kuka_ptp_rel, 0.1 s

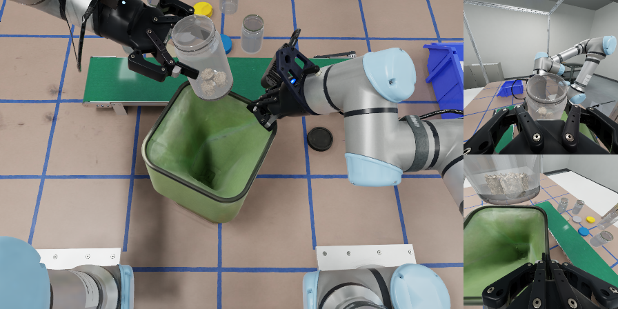R joints 93 -112 131 -131 -57 -54, 375 -76 274, 28 55 -79, 89 -46 0, 6. L joints -86 -87 -92 -143 25 146, 368 21 451, -30 -92 -26, -95 31 1, 75. Camera 0 -5 926, 38 -3 -93, -2 -100 3

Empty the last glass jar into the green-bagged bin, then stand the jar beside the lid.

R: GRIP(0.2)
L: GRIP(34.5)
